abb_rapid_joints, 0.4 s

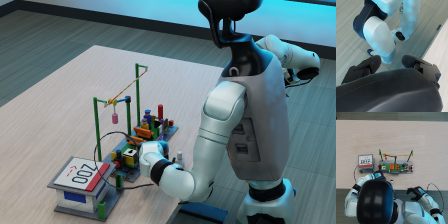R joints 32 -52 -2 -5 -24 -39 2, 68 -183 59, -38 53 -76, 81 59 0, 37, tips -12 59 127, -12 104 125, -47 42 56. L joints -19 32 -22 -5 59 -37 -25, 188 67 27, -22 0 -98, 24 -97 -6, 1, tips 8 77 122, 8 85 125, 46 40 54. Camera -291 1056 861, 37 -79 -50, -91 -42 0
T_ROB_R: MoveAbsJ [32.5,-52.4,-1.6,-5.1,-23.5,-39.4,2.1], vmax, fine, tool0;
T_ROB_R: g_MoveTo 36.6;
T_ROB_R: Set_thumb [-12.0,59.0,126.9];
T_ROB_R: Set_index [-11.9,103.6,125.2];
T_ROB_R: Set_middle [-46.9,42.4,55.6];
T_ROB_L: MoveAbsJ [-18.7,32.4,-22.4,-4.8,58.9,-36.6,-25.2], vmax, fine, tool0;
T_ROB_L: g_MoveTo 1.5;
T_ROB_L: Set_thumb [8.2,76.6,122.0];
T_ROB_L: Set_index [7.9,84.7,125.1];
T_ROB_L: Set_middle [45.7,39.5,54.2];

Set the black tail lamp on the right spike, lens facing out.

T_ROB_R: g_MoveTo 43.1;
T_ROB_R: Set_thumb [-12.0,59.5,126.8];
T_ROB_R: Set_index [-11.8,103.2,125.1];
T_ROB_L: MoveAbsJ [-23.9,18.0,-17.6,-18.9,73.7,-3.0,-48.7], vmax, fine, tool0;
T_ROB_L: g_MoveTo 29.0;
T_ROB_L: Set_thumb [9.4,70.3,124.1];
T_ROB_L: Set_index [9.2,89.3,127.0];
